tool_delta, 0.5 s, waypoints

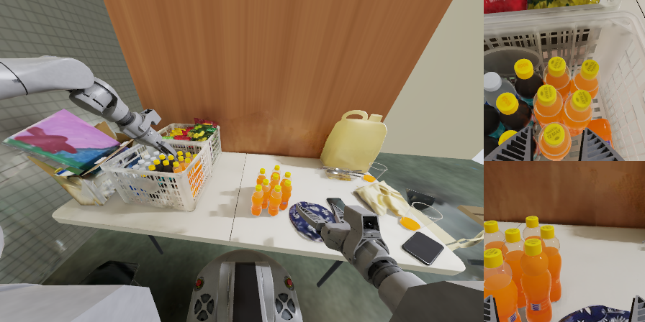R 272 416 332, -2 37 93, 100 1 2, 119. L -356 344 598, 17 85 51, 95 0 -31, 45. Base. Camera 600, 0 55 84, 100 -1 0

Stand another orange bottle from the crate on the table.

R500500500 L493496514500500500501 B500500500
